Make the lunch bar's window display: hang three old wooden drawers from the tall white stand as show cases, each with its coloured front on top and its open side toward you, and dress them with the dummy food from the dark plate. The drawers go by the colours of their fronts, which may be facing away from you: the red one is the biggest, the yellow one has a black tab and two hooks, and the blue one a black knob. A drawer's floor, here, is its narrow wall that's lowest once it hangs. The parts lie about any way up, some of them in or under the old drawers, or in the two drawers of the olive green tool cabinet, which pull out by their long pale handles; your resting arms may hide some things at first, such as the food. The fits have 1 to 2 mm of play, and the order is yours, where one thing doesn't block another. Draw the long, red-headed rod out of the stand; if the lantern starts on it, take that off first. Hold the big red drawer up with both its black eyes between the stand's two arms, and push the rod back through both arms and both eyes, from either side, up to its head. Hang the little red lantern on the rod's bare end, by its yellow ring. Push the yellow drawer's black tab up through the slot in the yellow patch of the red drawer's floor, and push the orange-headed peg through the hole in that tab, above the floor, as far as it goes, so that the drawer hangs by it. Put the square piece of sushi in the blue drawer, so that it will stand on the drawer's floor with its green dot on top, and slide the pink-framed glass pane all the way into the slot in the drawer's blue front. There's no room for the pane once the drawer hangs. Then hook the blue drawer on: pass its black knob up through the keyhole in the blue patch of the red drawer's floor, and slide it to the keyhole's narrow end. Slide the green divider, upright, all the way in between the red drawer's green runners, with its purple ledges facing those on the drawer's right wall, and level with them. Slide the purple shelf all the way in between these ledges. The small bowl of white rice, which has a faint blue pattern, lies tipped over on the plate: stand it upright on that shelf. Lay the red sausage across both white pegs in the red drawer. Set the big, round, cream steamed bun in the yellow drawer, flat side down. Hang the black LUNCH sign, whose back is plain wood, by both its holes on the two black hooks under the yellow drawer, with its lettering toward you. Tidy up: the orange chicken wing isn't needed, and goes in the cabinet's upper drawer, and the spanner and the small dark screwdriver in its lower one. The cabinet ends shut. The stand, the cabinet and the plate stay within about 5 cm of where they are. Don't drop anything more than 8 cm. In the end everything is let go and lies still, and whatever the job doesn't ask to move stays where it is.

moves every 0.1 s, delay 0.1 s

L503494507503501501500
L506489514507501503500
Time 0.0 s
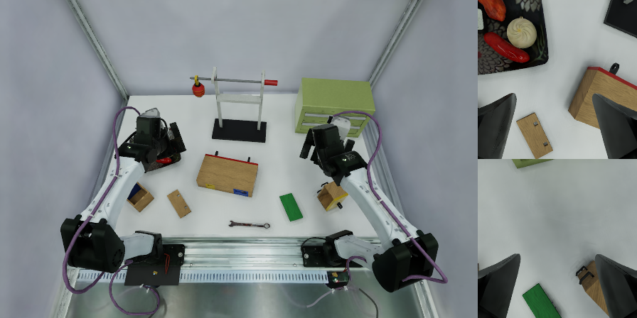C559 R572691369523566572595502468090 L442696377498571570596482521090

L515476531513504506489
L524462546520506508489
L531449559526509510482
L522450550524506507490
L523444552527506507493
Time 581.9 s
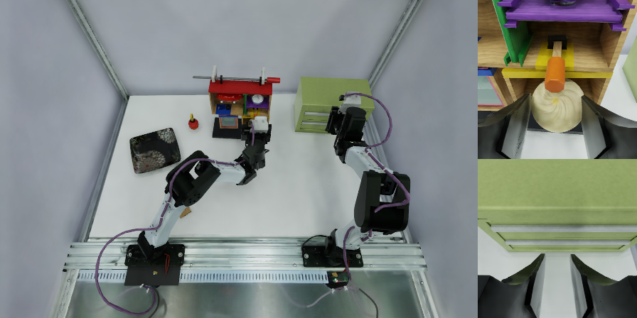C559 R591696411506535593600498494030 L519701411498491600600502503055

R499518470488499501500 L498502512
R499516474489499501500 L498502513
R500516476490499501500 L498502514
R500519477489499501500 L498501514
R500522480489499501500 L498501514499500500500
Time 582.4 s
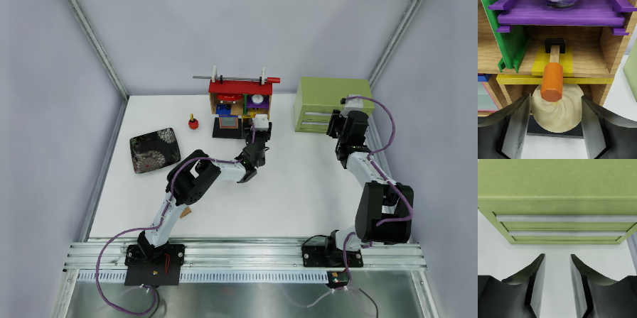C559 R591694406506535593600498494030 L520702414498491600600503502055

R500522484489499501500 L498502514
R499523485489499502500 L498502513
R500523486489499502500 L497503512
R500523486489499501500 L496503511
R499522487490499501500 L497501510
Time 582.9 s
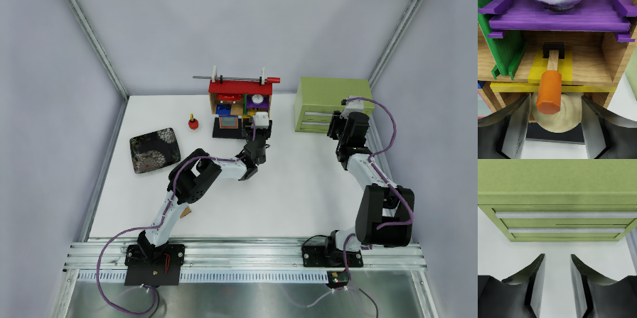C559 R591695405507536593600498493030 L520702416497491600600503503055

R498518489491498501500 L497501509
R498512492494498501500 L497501507
R498506495496499500500 L497501507
R499503497 L497501507
L497501507
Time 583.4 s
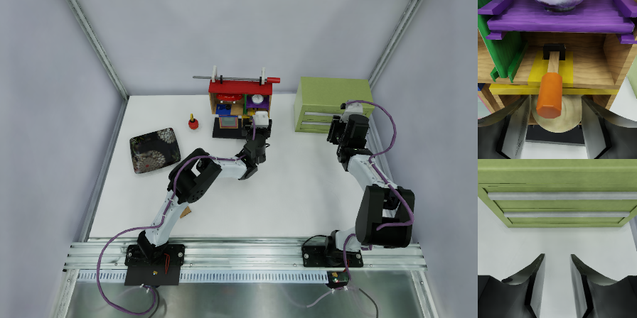C559 R591700401506544590600499494030 L520702417497491600600503503055

L497500506
L499500504
hold
L502499499
hold
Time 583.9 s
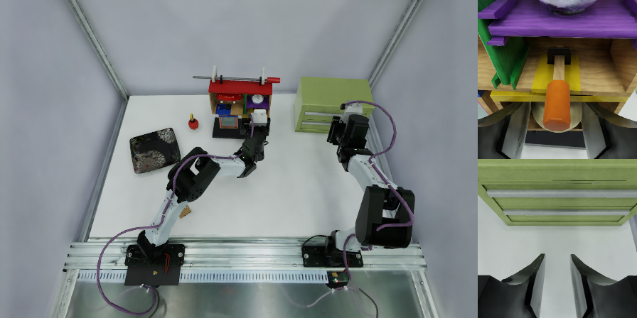C559 R591700401506544589600498494030 L519702419498492600600503502055

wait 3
R500498501
R500498501 L502500498500500500490
R500498501 L504500497
R500498501 L504500497500501500518
R500498501 L503501498500500500518
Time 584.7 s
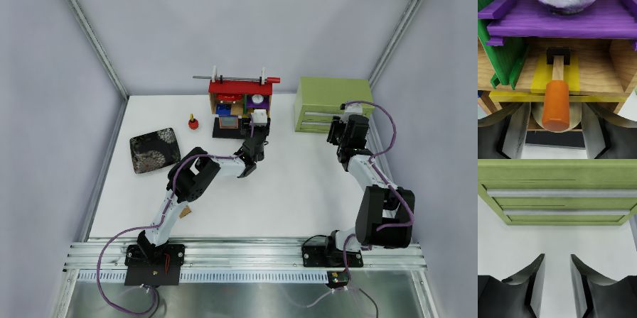C559 R591700401506544589600498494030 L519702419498492600600503502055

R500498501 L502500499500500500515
R500498501 L503501499
R496497500502497498500 L503500499
R492495498504494495500 L503501499
R484495491506489490500 L502502499
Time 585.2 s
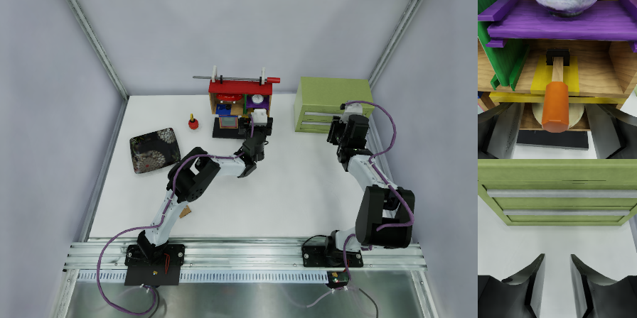C559 R591700401506544590600498495030 L519702419498492600600503502071

R476494485508484486500 L502502499
R468493481509480484500 L502502497
R465492481510478482500 L501502496
R465492481510478481500 L501502492
R465494480510477481500 L500502489
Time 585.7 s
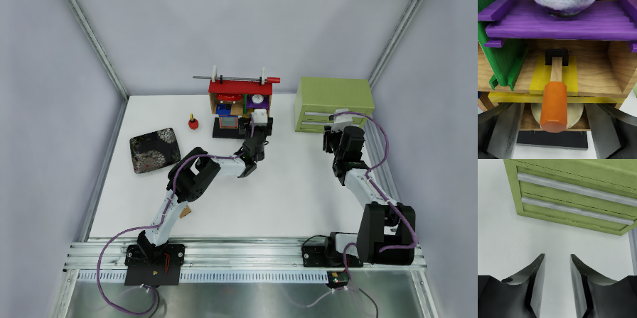C559 R583699393496536593598481511030 L519702419498492600600503502071

R465496480510478481500 L499502486500499500500
R466497479510478481500 L497503483
R465498479509478481500 L494503478
R465498478509478481500 L492501474
R466498478509478481500 L487500467498496498500
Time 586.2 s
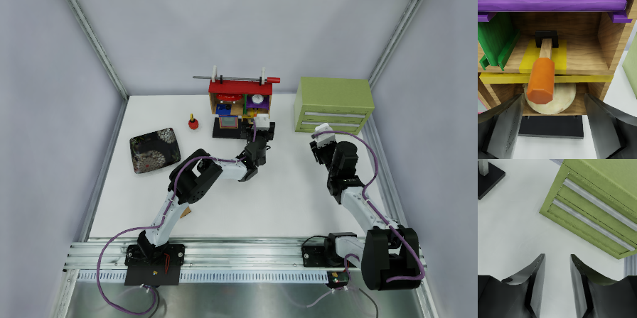C559 R572698383479527594586458531030 L521705414500493600600504500071

R466500477508478480500 L483497461496495496500
R468502478507479481500 L473501459490493496500
R470505479506480482500 L466500461486491494500
R475510482503484485500 L463498468486491493500
R477513482501485485500 L459500469484489493500
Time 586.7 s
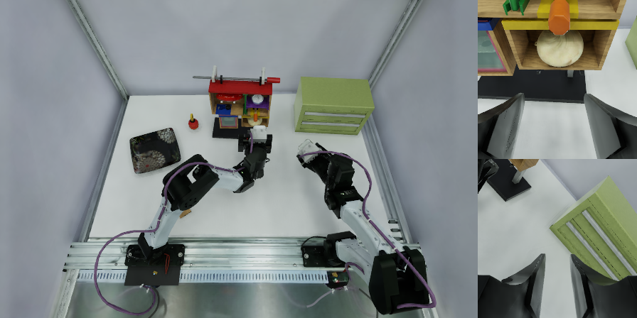C559 R561695375462519590565437541030 L517709402498503600600502502071

R476514481501485485500 L457507466482489494500
R478514482500485486500 L458513466482490496500
R477514481500485486500 L455515464481490497505
R477515481500485486500 L452516463480490497505
R477516481500485486500 L452517464481490499500
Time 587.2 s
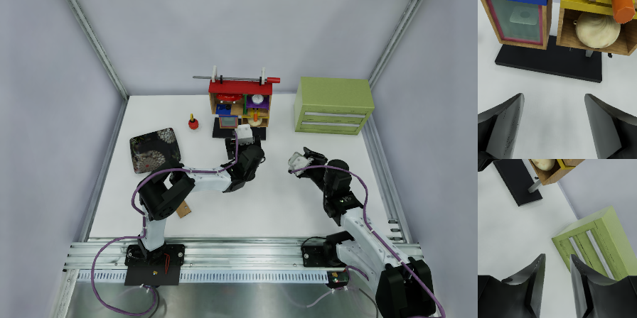C559 R554694369451519585548424545030 L506709392490522597599493511073

R477516480500485485500 L450517463480490499500
R478516480500485485500 L451518461479490498500
R479516481500486485500 L453519462479491499500
R478516480500486485500 L450519461478491499500
R477516479501485484500 L447518460478490498500
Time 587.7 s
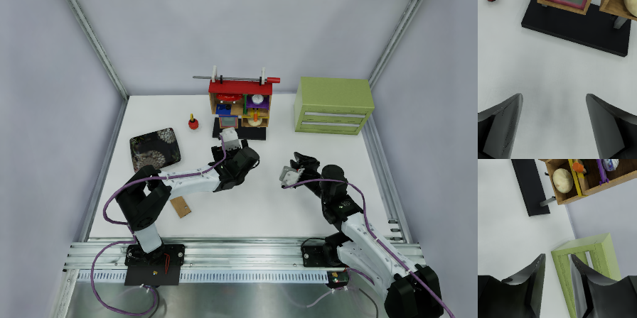C559 R547694362440521577528415545030 L496712381485543589597491521075

R479516481500487485500 L450517463480491499500
R480514482501487484500 L450517461480491498506
R480513482502486484500 L450517460479491498506
R482511484502488485500 L454517463480492499500
R481506483503487485500 L453516462480492499500
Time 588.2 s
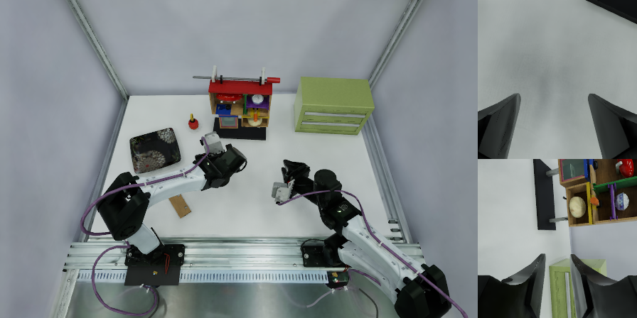C559 R539697355430527566506410542030 L483715370482563576594490531080

R480503483504487485500 L453516459479492498500
R481501485504488486500 L455516461480493499500
R481498485505488486500 L454515459479493499500
R480498485505488485500 L455516458479493498500
R482498486504489486500 L457517459480494499500
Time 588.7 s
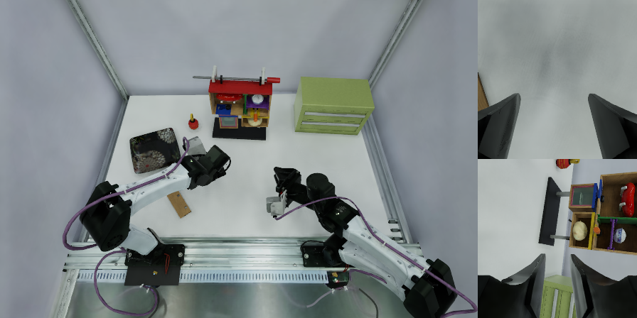C559 R532698348424533556486407535030 L472718361481578559591491541081

R481498485505488486500 L456517457479494499500
R482501486504488485500 L458516458479495498500
R482502486504489485500 L460515459479495499500
R483500487504489487500 L462514461481496499500
R486500489503491488500 L468513464483498500500
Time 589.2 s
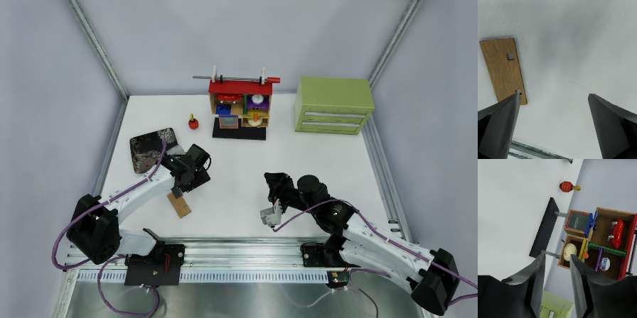C559 R525696342421539546468408523030 L459721351483590540586494551081

R489500491502493490500 L471513466485499501500
R490500493502494491500 L474512469487500501500
R491500494501495492500 L477511473488500502500
R493500495501496493500 L479510475490500502500
R495499497500497495500 L483508479492501502500
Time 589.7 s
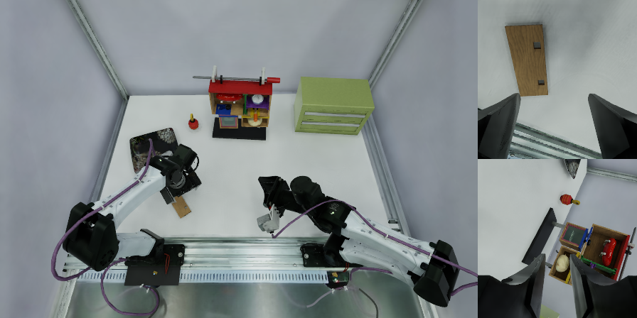C559 R521696339420544541458410516030 L453723345485595529584497555081

R495499497500497496500 L483508480493500503500
R494499497499497496500 L482508481493499503500
R492498495499497496500 L480508481493498503500
R491497495499497496500 L480509480493498503500
R493497496499497497500 L483508481494499503500
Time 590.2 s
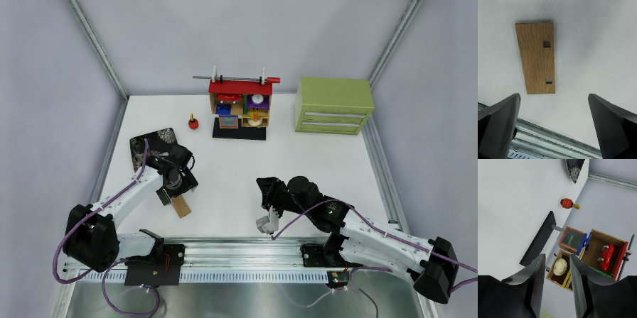C559 R520696338420546539455412513030 L450723343485596525582498557081

R496499498499499497500 L486507482494501503500
R498500499498500497500 L488507484495501503500
R498499499 L488507484495501503500
R498499499 L489507485495501503500
R497498499 L489507485495501503500
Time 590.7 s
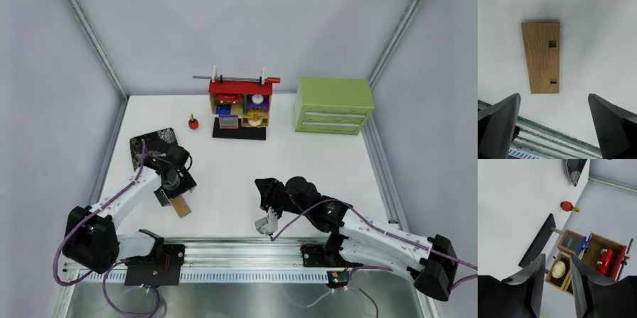C559 R519697337421547538453412512030 L449724342485596523582499557081

R498499499 L490505487496500503500
R499501499 L494503492498500502500
R501502500 L497501496
L498500499
hold
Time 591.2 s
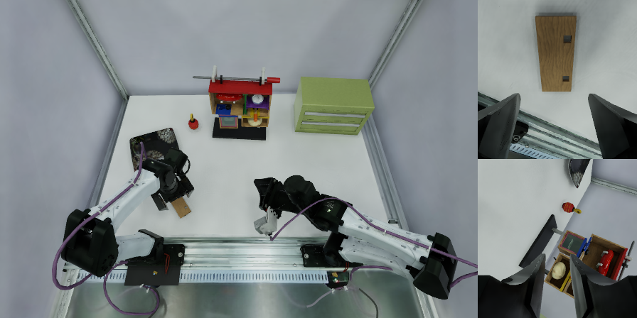C559 R519696337422550537452414513030 L447725338484597520582502557081

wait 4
L499505505
L499510508502501500500
L497520511
L497529513503501500500
L497530514
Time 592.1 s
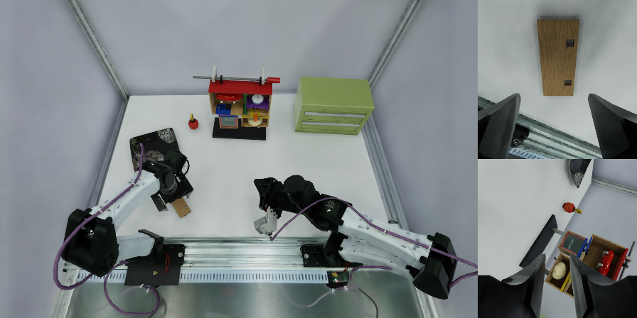C559 R519696337422550537451414513030 L445728339483597520582503557081

L499527513502501500500
L500519514
L501515513
L500513510
L500511508
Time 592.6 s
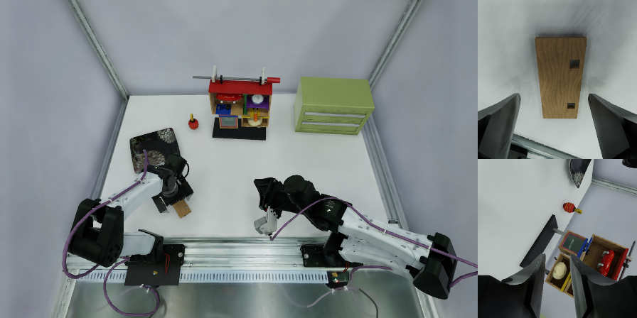C559 R519696337422550537451414514030 L444737340483597520582503557081

L501509506501500500500
L501507505
L501505505
L501505504
L501504503
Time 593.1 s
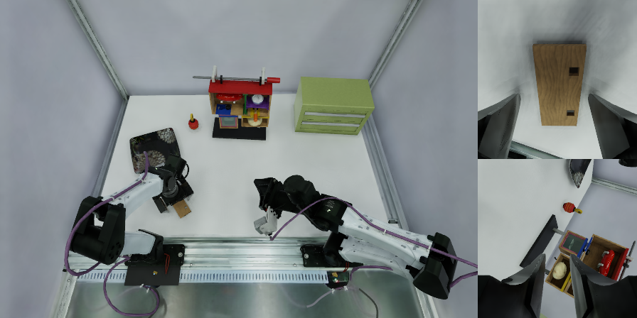C559 R519696337422550537451414514030 L444738341483596520582502557081

L501504503
L501503502499500500460
L500502502500500500460
L500502501499500500460
L499499498499500501460
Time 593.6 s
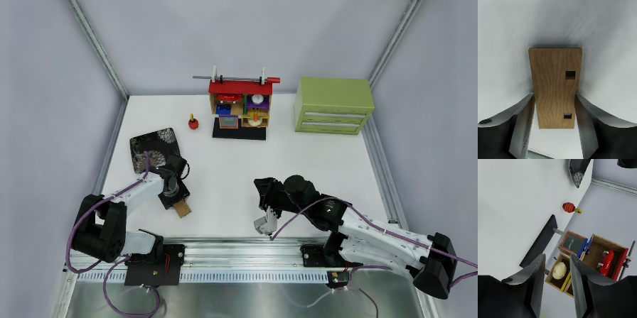C559 R519696337422550537452414514030 L444739342483596521582502557047

L499499498499500501460
L499499498499500501460
L498496497498500501490
L498493495497500501490
L498484495497500501490
L498475496
L499471498
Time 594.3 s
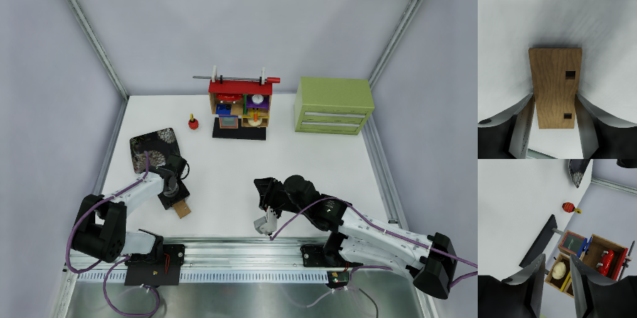C559 R518696337422550537452413513030 L444738341483597519582503557047

L500469503
L501472504
L501475502
L501476502502500499490
L501475504503500499490
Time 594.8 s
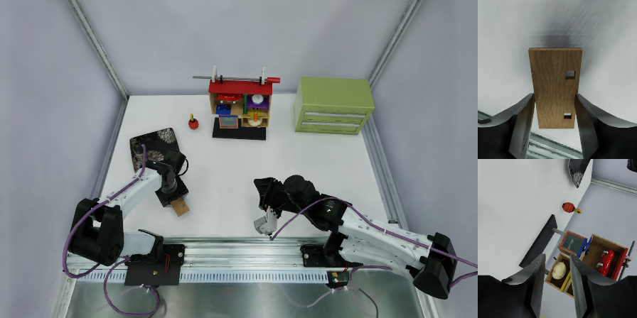C559 R518696337422550537452413513030 L444732341482597518582505557047

L502479505504500499490
L502482505503500499490
L501487503
L501487504
L502487505503500499490
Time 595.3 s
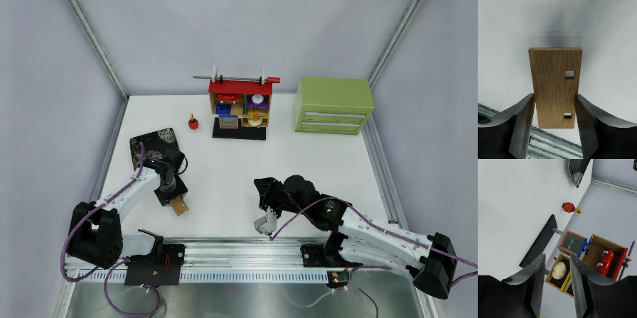C559 R518696337422550537452413513030 L444729341482597518582505557047

L502487505503500499490
L502489505503500499490
L501493503
L500498500
hold
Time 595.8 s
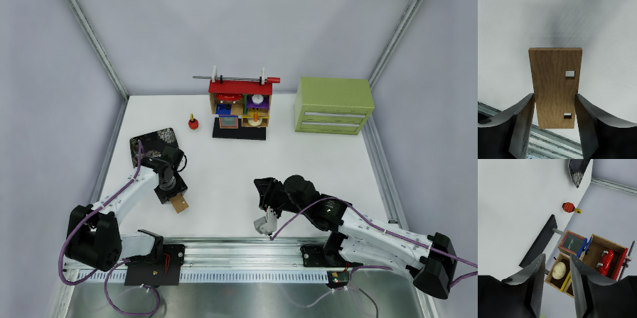C559 R518696337422550537452413513030 L444726342483596521582502557047

hold
hold
hold
hold
R492505504501500500510 L503500501501504499490
R485510508501500501510 L506499502502508499490
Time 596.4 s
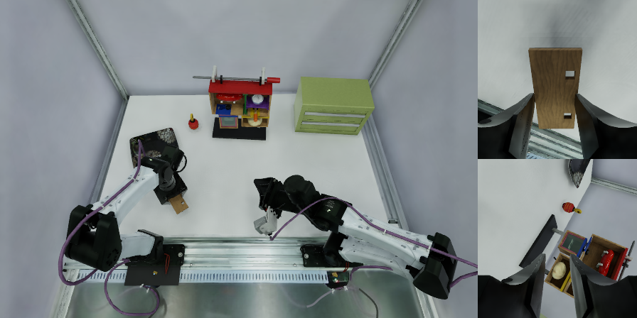C559 R518696337422549537452413513031 L444726342483597520582503557047

R486509508501500501508 L512497503504515498490
R490508504 L517496504505521496490
R496504499 L522495504506526495490
R499499497 L525496503506529494490
R500501497 L527497502506531494490
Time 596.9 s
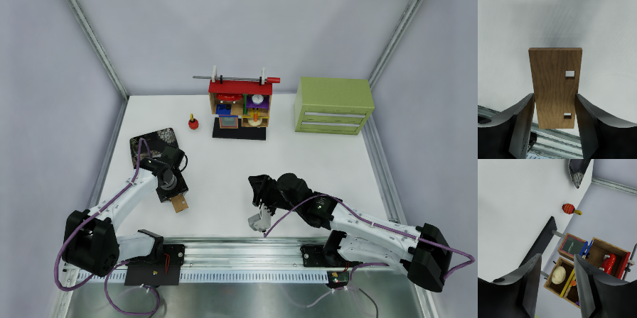C559 R514698340422549538452413513040 L446724343488595527591500542047

R501503497 L528498502505531494490
R501504497 L527499501505532494490
R502506497 L527500500505532493490
R502508498 L528499499505532493490
R502508499 L530499499505533492490
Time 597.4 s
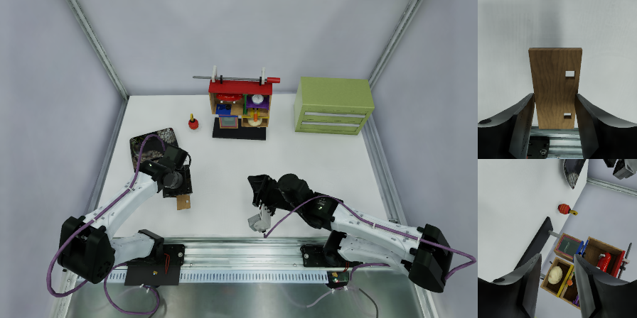C559 R514697339421547538453412512040 L453720344502593536599494510047

R501505499 L530500498505533493490
R501502500 L530500498505533493490
L530499499506533492490
L531498499506533492490
L531497499507533492490
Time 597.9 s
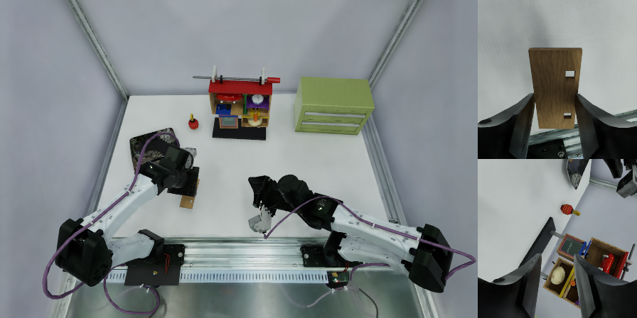C559 R515698339421548538453413513040 L460718344519591538597490476047

L532496498507534492490
L532495499507534491490
L532494499507534491490
L533493500507534491490
L535493501507535490490
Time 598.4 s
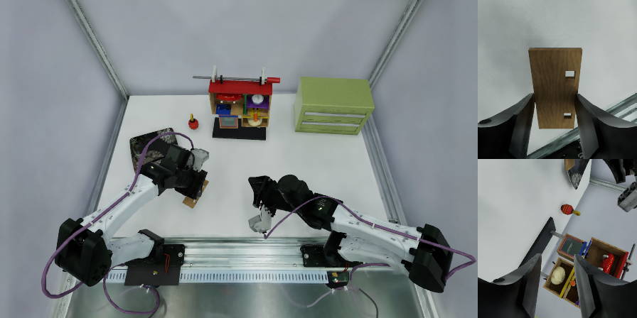C559 R515698339421548538453413513040 L466717344535587534583489445047

L536491502507535490490
L537489503508535489490
L537487503508535489490
L537487501508535489490
L536488500507535489490
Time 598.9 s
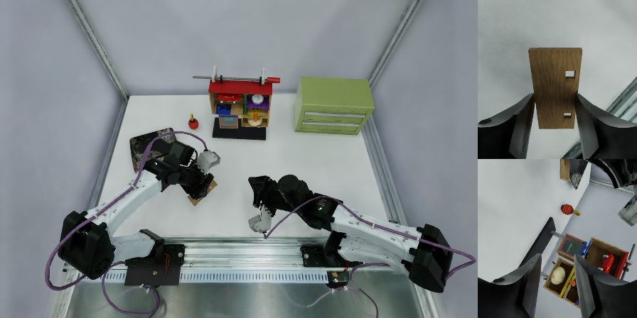C559 R515698339421548538453413513040 L473715344549584525559490420047

L535489498507535489490
L534489497506535489490
L534489495506535490490
L533490493505535490490
L532490492504535490490
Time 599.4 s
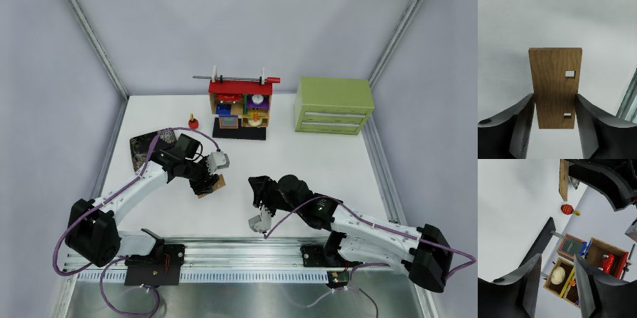C559 R515698339421548538453413513040 L480712346560579514528496404047

L531491490503535490490
L531491490503535490490
L531492488503534490490
L529492487502532490490
L524494487500526491490
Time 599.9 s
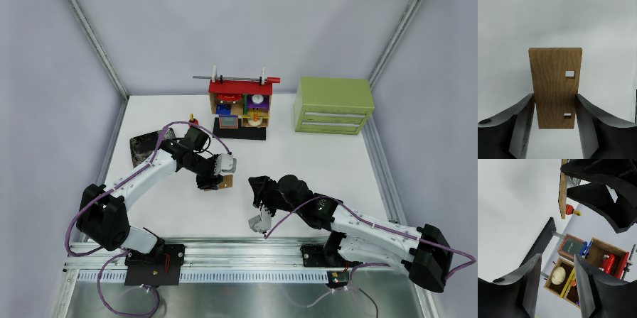C559 R515699339421549538452413513040 L487710347565576498493503400047

L522494487499523492490
L520495487498520492490
L521495488497519492490
L520495488497517492490
L519496489496515492490
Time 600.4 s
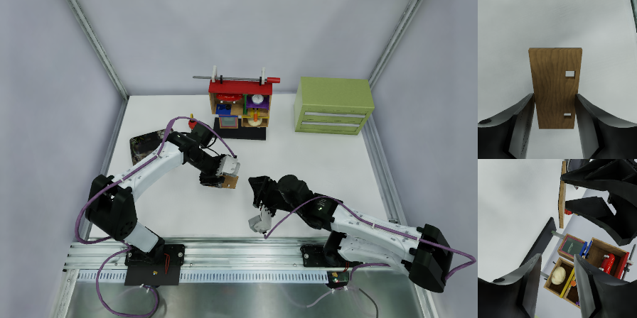C559 R515699339421549538452413513040 L491708347565575487472508404047

L519496489496513493490
L517496489495510493490
L516497488494507494490
L514498487494506494490
L513498487494505494490
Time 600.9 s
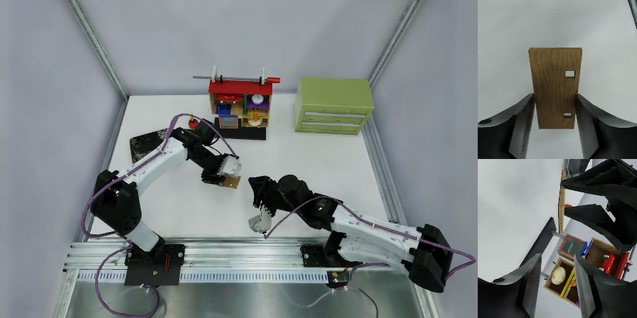C559 R515699339421549538452413513040 L492707348564575483464510407047

L513498488494504494490
L513498489494504494490
L512498490494504494490
L509498492495503495490
L506497495497502496490
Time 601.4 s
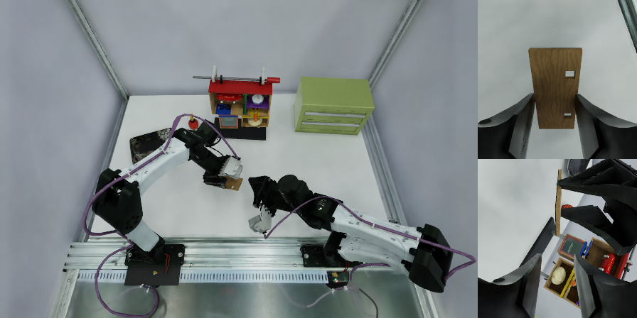C559 R515699339421549538452413513040 L495708346565573479461508408047

L503497497499501497490
L501498499
hold
hold
hold
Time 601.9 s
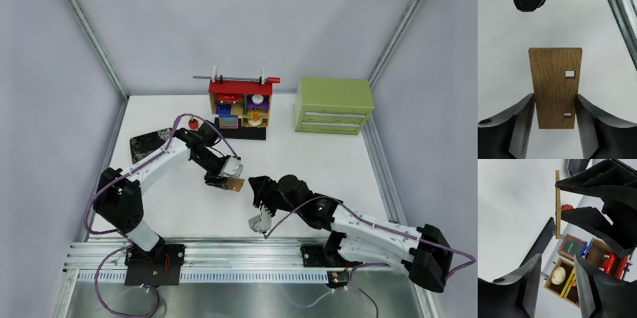C559 R515699339421549538452413513040 L496707345567570476460507409047

hold
R497500501
R495500502
R489502505
R484503507500501502500
R480502509
R479497509502501504500
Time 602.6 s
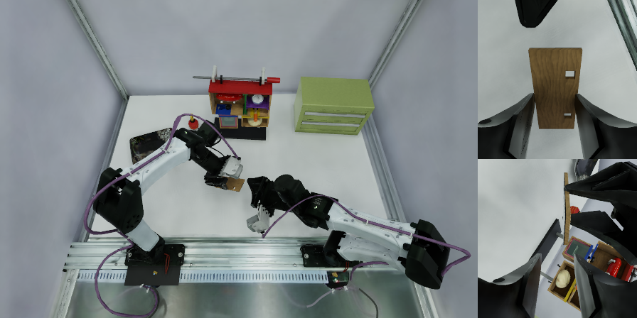C559 R513702340423552537450415515040 L496707345567570476460507409047

R482493507502501505500
R484491506502501505500
R484489506502500506500
R485489505501500506500
R485491505501500505500
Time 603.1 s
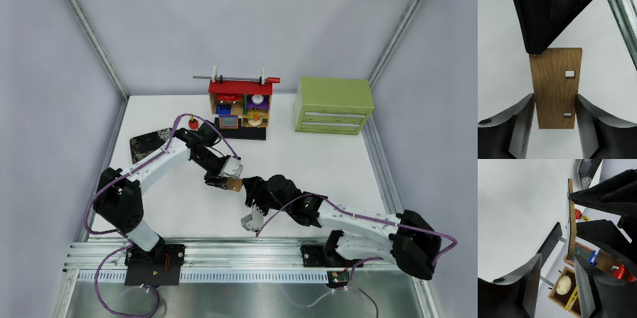C559 R510706342424553537449415514040 L496707345567570476460507409047

R485490505501500505500
R485489505501500505500
R485488504501500505500
R486488503501500505500
R488487502501500505500
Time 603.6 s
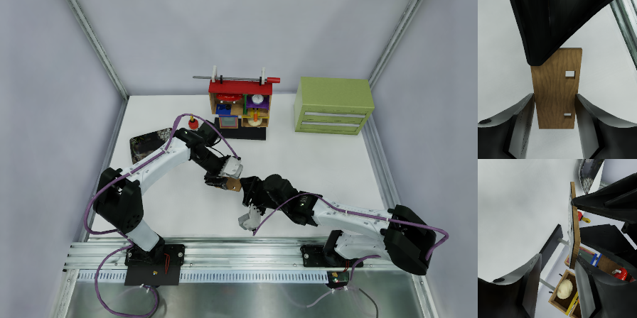C559 R508708343424553537449415514040 L496707345567570476460507409047

R489486502501500505500
R490486502500500505500
R490486502500500504500
R491487502500500504460
R492487501501501504460
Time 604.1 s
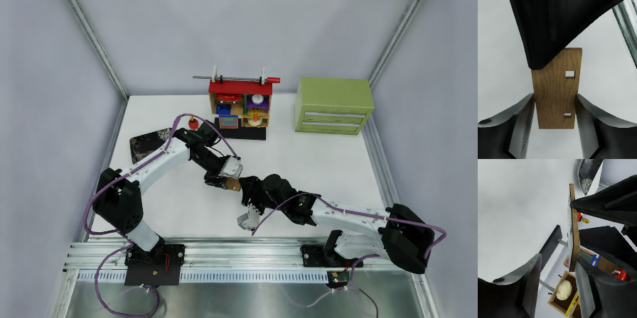C559 R506707343423552537449415514034 L496707345567570476460508409047

R495491500500501503473
hold
R500502499499500500495
R500502499499500500495
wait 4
L500501500499499501514
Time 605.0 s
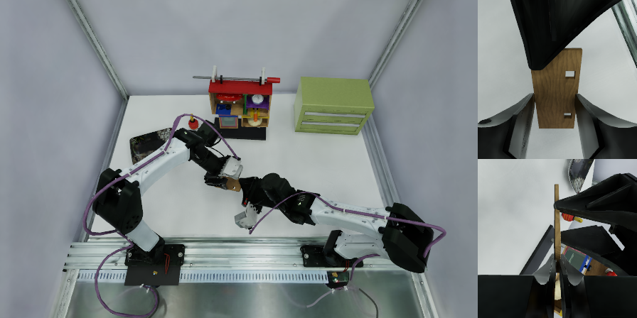C559 R505704344422549538452413513006 L496707344567570476460508409047

L500501500499499501512
L500501500499499501511
hold
hold
hold
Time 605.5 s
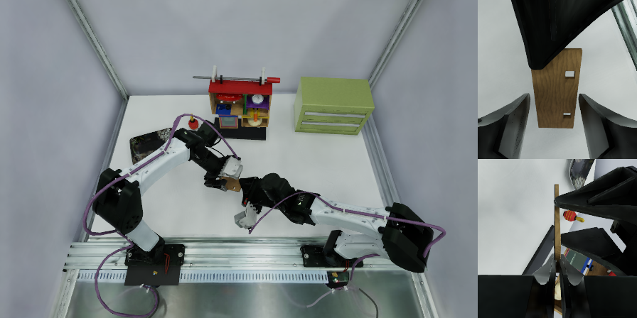C559 R505704344422549538453413515006 L496707344567570476460507409058

hold
L498499501
L496498502
L492495502
L489491501499501501500
L482484503
